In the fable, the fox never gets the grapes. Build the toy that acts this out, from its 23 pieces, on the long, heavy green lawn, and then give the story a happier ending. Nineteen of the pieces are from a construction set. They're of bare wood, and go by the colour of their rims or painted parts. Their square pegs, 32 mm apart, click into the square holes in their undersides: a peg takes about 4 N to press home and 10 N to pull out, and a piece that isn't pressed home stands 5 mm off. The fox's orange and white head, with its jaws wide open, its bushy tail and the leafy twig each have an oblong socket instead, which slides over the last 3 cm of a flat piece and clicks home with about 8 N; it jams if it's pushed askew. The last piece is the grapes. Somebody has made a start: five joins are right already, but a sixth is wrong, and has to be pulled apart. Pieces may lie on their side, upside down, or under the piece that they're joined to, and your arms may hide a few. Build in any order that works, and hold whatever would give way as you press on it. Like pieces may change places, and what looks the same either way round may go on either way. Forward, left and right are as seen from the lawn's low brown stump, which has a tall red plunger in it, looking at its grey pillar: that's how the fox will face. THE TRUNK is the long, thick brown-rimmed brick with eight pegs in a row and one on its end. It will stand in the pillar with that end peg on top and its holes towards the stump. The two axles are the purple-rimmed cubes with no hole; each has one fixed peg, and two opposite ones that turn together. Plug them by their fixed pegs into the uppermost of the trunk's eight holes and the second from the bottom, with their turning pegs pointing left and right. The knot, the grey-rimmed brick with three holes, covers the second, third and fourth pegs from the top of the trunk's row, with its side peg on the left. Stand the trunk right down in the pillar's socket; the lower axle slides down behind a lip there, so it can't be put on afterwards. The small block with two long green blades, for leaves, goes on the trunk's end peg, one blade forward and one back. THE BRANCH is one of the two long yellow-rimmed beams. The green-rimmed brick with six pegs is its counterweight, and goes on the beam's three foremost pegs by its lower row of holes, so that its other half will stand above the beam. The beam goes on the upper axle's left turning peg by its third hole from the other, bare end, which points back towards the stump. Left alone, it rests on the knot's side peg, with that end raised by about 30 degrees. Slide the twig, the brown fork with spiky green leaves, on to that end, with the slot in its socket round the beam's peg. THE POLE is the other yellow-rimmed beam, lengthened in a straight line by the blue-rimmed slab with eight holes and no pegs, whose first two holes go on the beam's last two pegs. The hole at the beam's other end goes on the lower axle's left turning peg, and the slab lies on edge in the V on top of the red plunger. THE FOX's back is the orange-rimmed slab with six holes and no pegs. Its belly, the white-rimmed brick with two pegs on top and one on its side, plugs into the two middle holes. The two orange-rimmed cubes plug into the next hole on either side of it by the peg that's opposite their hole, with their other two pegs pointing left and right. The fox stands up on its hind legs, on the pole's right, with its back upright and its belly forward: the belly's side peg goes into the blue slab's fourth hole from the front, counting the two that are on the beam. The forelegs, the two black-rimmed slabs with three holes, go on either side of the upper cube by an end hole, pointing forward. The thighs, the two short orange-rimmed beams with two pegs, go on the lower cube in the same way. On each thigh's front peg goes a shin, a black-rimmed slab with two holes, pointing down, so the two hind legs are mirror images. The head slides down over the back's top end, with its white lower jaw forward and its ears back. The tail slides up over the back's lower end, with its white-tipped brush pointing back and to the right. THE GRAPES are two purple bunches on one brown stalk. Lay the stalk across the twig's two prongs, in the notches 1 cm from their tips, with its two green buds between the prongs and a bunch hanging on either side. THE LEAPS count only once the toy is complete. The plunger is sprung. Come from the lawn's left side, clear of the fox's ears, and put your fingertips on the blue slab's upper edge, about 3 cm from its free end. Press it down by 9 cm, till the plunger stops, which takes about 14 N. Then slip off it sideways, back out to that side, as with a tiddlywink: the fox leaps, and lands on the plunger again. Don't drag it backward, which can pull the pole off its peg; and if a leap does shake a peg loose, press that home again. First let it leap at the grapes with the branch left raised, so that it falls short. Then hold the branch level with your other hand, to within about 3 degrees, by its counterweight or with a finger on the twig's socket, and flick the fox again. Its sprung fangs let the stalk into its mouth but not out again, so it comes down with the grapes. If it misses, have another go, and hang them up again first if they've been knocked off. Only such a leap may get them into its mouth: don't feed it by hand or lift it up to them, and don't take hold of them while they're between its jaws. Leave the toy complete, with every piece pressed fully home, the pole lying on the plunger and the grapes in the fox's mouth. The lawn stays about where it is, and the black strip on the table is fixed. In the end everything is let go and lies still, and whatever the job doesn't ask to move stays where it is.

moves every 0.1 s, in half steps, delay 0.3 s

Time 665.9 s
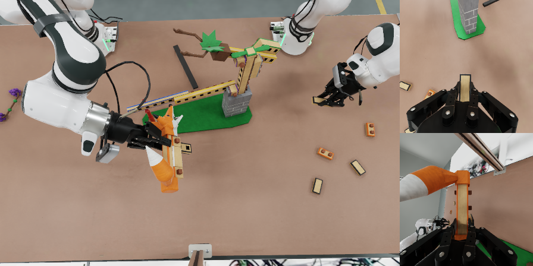C570 R475670303578561486437577486031e368611416 L622727369460591500511505599031e671611473

L409446452502492517490
L424454458502492514490
L421454456501492516490
L419454455501492516490
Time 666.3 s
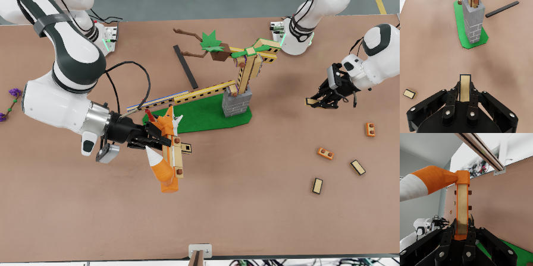C570 R475670303578561486437577486031e368611416 L612722365456590500510505599031e672611469

L410450450502492517490
L425456457502494514490
L422454454502494514490e499506454
L419454452502492514490e496506452
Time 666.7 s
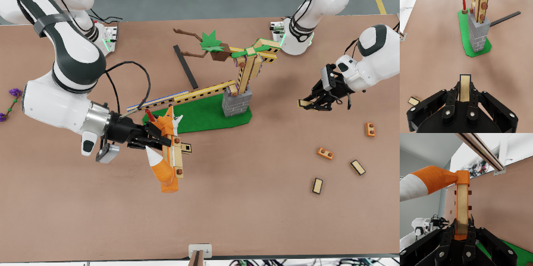C570 R475670303578561486437577486031e368611416 L602717361452588498508506599031e672611465

L410450450502492517490
L424458458502492517490
L422458457502492517490
L422458454502492517490
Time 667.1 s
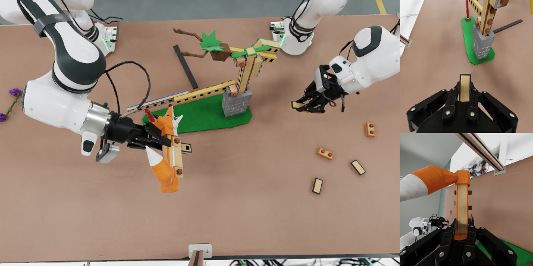C570 R475670303578561486437577486031e368611416 L592712356450586497507507599031e671611460

L413454450504492518490
L427460458504494515490
L423460455505494514490
L421458451504492515490
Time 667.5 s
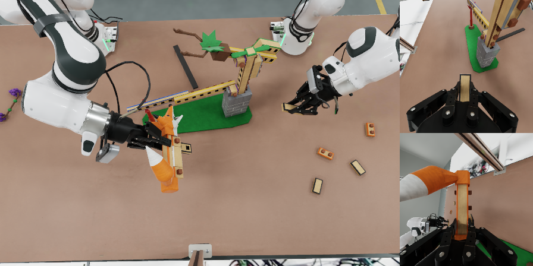C570 R475670303578561486437577486031e368611416 L582707351446584496506508599031e670611455

L412454447504492515490
L429464455503492512490
L425462454504492511490
L424460451503492512490
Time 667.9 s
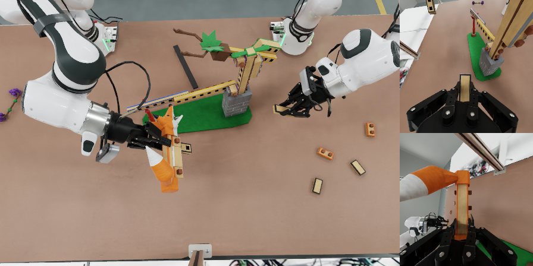C570 R475670303578561486437577486031e368611416 L572702347442581495504509600031e668612449

L415456447503492512490
L430464453503492510490
L426464452503492510490
L425462449503490510490
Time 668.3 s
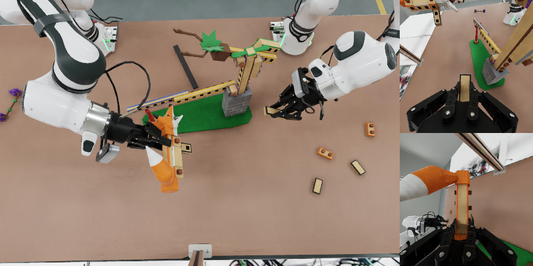C570 R475670303578561486437577486031e368611416 L561697343438578495503509600031e665613443

L418458446503490510490
L432466454504492508490
L429464452504492508490e452498457
L425460449504490508490
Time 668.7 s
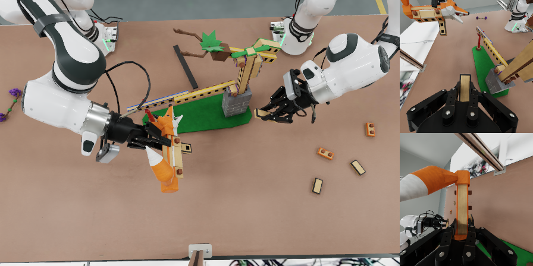C570 R475670303578561486437577486031e368611416 L551692338434575494501509600031e662613437

L418456446503490510490
L411452446503490510490
L406450445502492511490
L409452445502492511490
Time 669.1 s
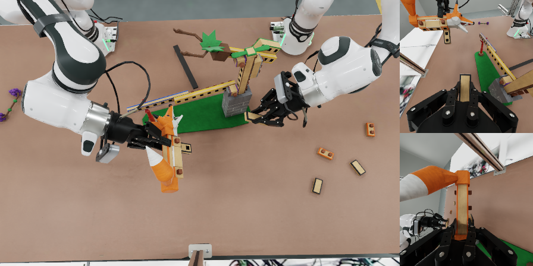C570 R475670303578561486437577486031e368611416 L542687333432573493500509600031e658614431

L409450445503492512490
L409450445503492512490
L409450447503492512490
L407448448505492514490
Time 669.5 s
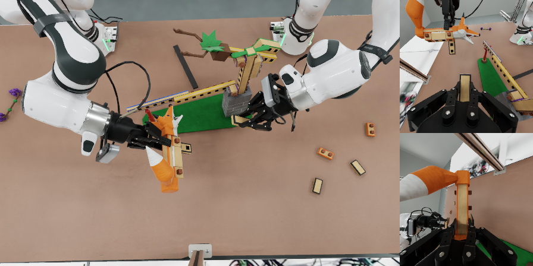C570 R475670303578561486437577486031e368611416 L530682328429570491498510599031e651615424

L405448449504492515490
L405448449504492515490
L404450448505494516490
L404452448505494516490
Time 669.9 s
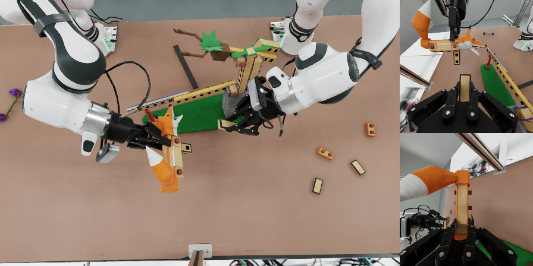C570 R475670303578561486437577486031e368611416 L518676322427568489496511599031e643617419

L407454451505494516490
L429468462506496515490
L436478465505496514490
L444486468504496511490
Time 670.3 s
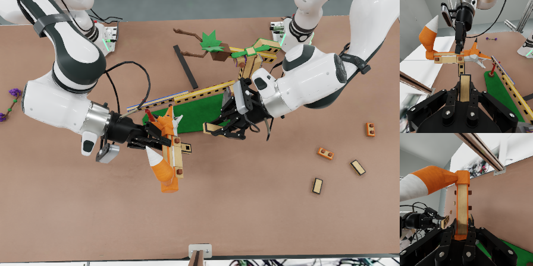C570 R475670303578561486437577486031e368611416 L506670316425565487493511599031e635619414

L447488468504496511490
L447488471503496510490
L456490475504496508490
L462496477502498507490
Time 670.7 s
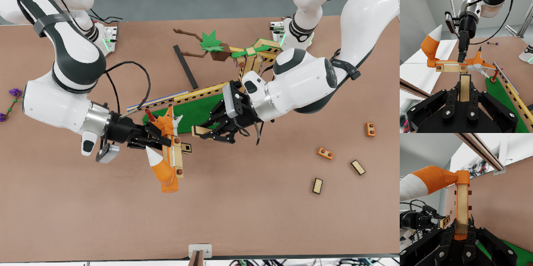C570 R475670303578561486437577486031e368611416 L499667313423562487492510599031e630621410

L466500479504498505490
L467504481
L467508481
L466508482
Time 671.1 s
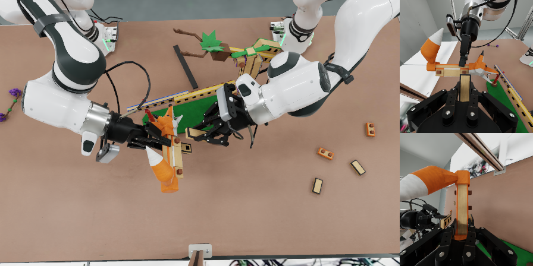C570 R475670303578561486437577486031e368611416 L494666311421560487491509599031e626624408

L466508482
L472504484
L476502485
L481498486
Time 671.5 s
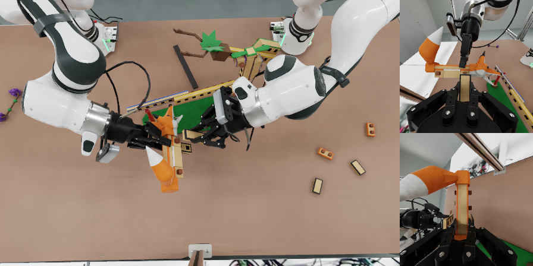C570 R475670303578561486437577486031e368611416 L492668310421560488491509599031e625625407

L482498487
L484498488
L483498490
L483498490
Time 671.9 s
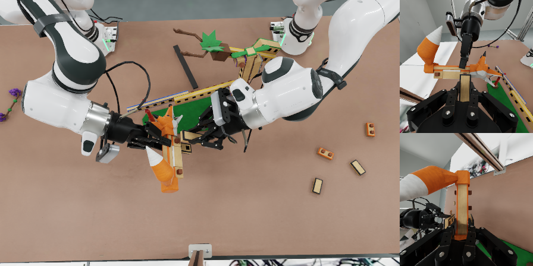C570 R475670303578561486437577486031e368611416 L491668310421560488491509599031e624626406

L483498490
L483498490
L484500491
L488500493
L494500495
L501500496
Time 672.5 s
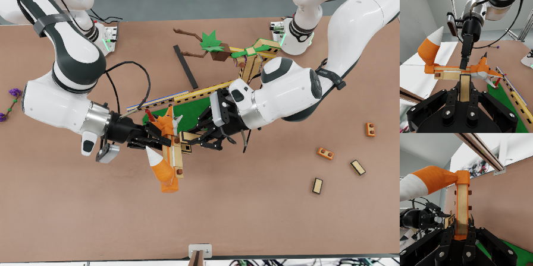C570 R475670303578561486437577486031e368611416 L490668309421560487490508599031e623627406

L502500497
hold
hold
hold
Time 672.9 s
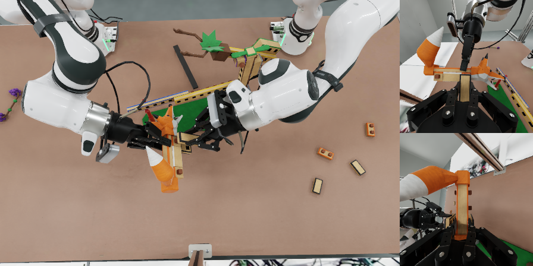C570 R475670303578561486437577486031e368611416 L489668309420559487490508599031e621627405

L497502500
L493502502
L490504503
L489504502
L493502500
L495500496
L498500496
hold
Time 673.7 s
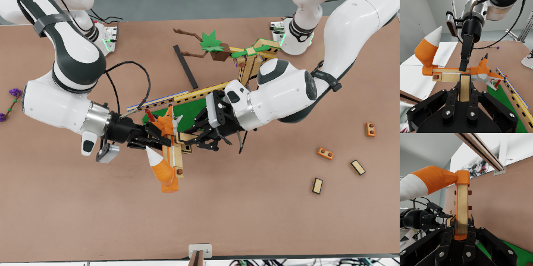C570 R475670303578561486437577486031e368611416 L488669309421559488490508599031e621628405

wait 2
L497500498
L495502496
L495502496
L497502498
hold
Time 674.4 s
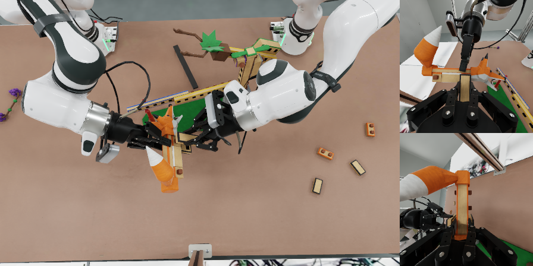C570 R475670303578561486437577486031e368611416 L487669309421559488490508599031e621628405

hold
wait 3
L498500499
L497502500
hold
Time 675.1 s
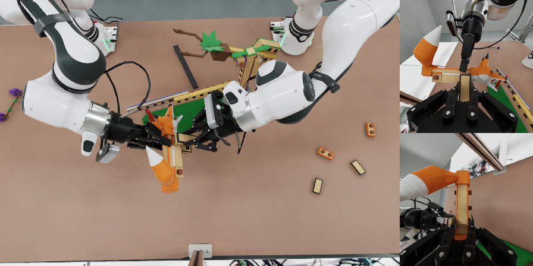C570 R475670303578561486437577486031e368611416 L487669309420559488490508599031e620628404

hold
hold
hold
hold
L498502499
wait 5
L498502499
L498504499
L497504500
hold
hold
hold
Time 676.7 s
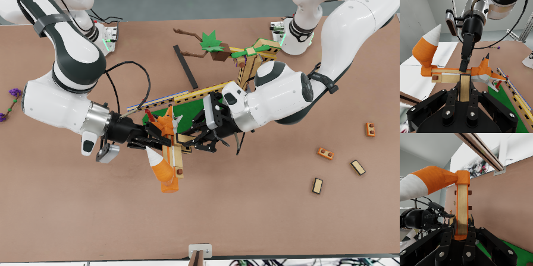C570 R475670303578561486437577486031e368611416 L486670308420559487490508599031e620629404

hold
hold
L498500499
L498502499
hold
hold
hold
hold
L498502499
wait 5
R502498501 L497504498
L494506498
R503496502 L493512500497500500490
R506492502501500498490 L492516501493500502490
R512486504501498496490 L491522506495502504490
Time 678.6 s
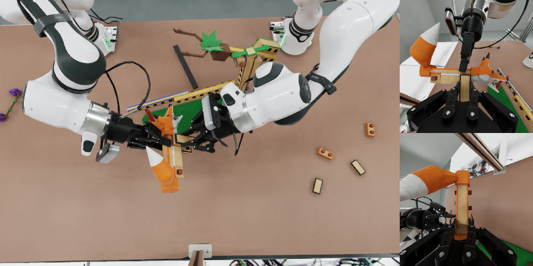C570 R475670303578561485437577486031e368611416 L485671308420559487490508599031e619629404

R517482508 L493528510498504506490
R523476510502498494490 L492530514502508504490
R529470512502496491490 L494532515505510504490
R529466512502496491490 L492528517506510499490
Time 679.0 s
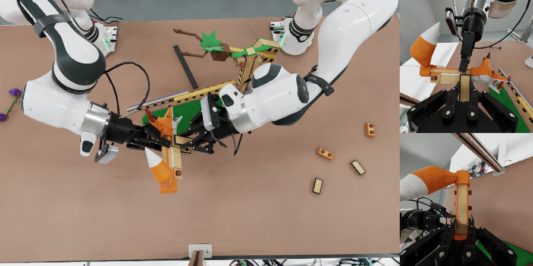C570 R475670302578561485437577487031e368611416 L484672307420558486489509599031e619630403

R529462512500496493490 L492524517505508496490
R530460513500496493490 L494520518505506494490
R529460512500496493490 L494520518503502492490
R529462514500496493490 L493522520502500494490
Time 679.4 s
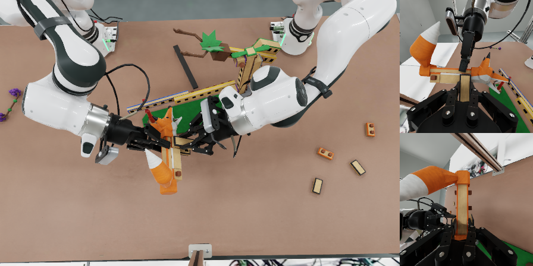C570 R474672302578561485437577487031e368611416 L484673307419558487489508599031e619631402

R529464514500496493490 L494524521500498497490
R529464514500496493490 L494524521500500500490
R529464514500496493490 L494526521500502503490
R531464516500496493490 L497524520504506501490
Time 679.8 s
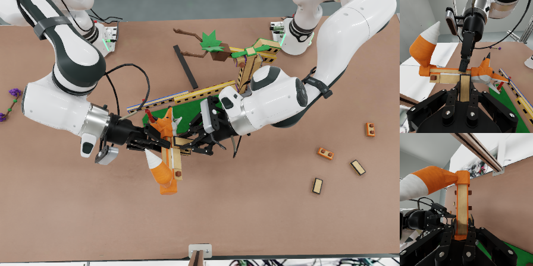C570 R474671302578561485437577487031e368612416 L484673307420558487489508599031e618631402

R532464517500496493490 L497524520506508499490
R532464517500496493490 L497524520504508498490
R532464517500496493490 L497524520504506495490
R528470516500496493490 L498518519502506497490
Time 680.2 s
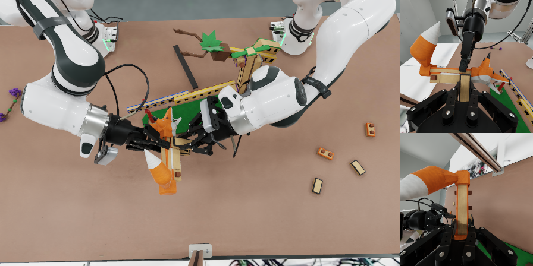C570 R474671301578561485437577487031e368612416 L483673307419557485488508599031e618631402

R524474515501496496490 L501514516502506497490
R519478514 L504508515501506498490
R515484514500496497490 L505504514
R512490514 L506500512
R508494513500496500490 L507496510501504498490
R508494513 L507496510
R508494513 L507498510
R508496513 L506498512
R508496513 L506498512
R508496513 L506498512
R508496513 L506498512
R508496513 L506498512
R508496513 L506498512
R508496513 L507498510
R508496513 L507498510
R508496513 L507498510
R508496513 L507498510
R508496513 L507498510
R506496512 L502506511501502496490
R506496512 L498512513503502492490
R510492513500496497490 L496518515499502494490
R515486514 L494522515495502496490
R516482512502498494490 L492526517496504502490
R520478513502498494490 L491532518496506505490
R525474514502498491490 L490536520502508504490
R529468514503498490490 L489542522506512502490
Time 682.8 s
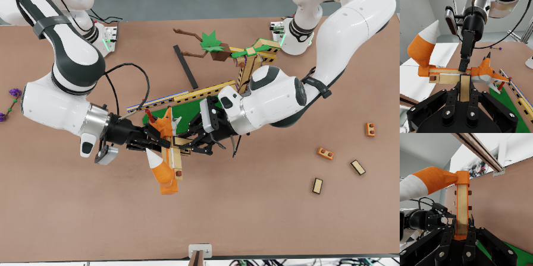C570 R474671302578561485437577486031e368611416 L483673307419558486489508599031e618631402

R529468514503498490490 L489540522508512499490
R529468514503498490490 L488536523509510494490
R530466513503498490490 L488534523506506492490
R529466512503498490490 L488532523504502491490
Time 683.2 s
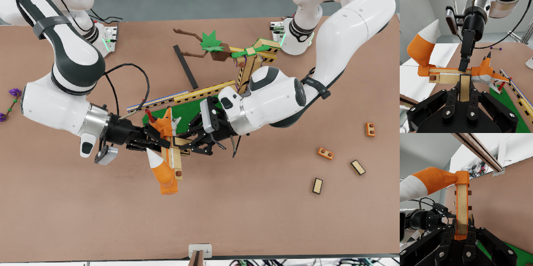C570 R474671302578561485437577486031e368611416 L483673307419557485488508599031e619632402

R529466512503498490490 L486534522502498494490
R529466512503498490490 L486534522500496497490
R529466512503498490490 L488534523500498500490
R530466513503498490490 L488534523502500504490
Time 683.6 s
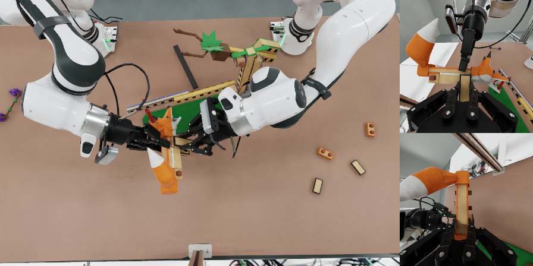C570 R474671302578561485437577486031e368611416 L483674307419558487489507599031e618632402

R532466514503498490490 L490534523505506504490
R534466515503498490490 L492534524508510503490
R534466515503498490490 L492532524506510499490
R534466515503498490490 L492532524504508495490
